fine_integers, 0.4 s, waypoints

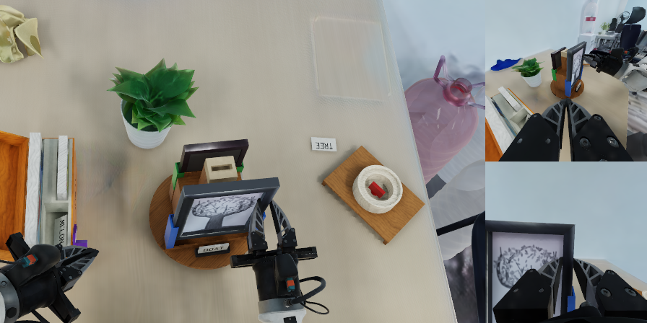R 427 -76 186, 98 9 18, 8 -100 1, 18. L 334 218 230, 50 -71 -50, -82 -58 0, 0. Camera 11 193 1170, 45 -21 -87, -9 -98 19
42732,-7603,18595,-19786,-989,-23645,1847,33359,21777,23037,21162,-10973,12182,0

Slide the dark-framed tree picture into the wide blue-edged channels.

42637,-7296,16978,-19624,-925,-23613,0,33351,21801,23029,21158,-10972,12178,0
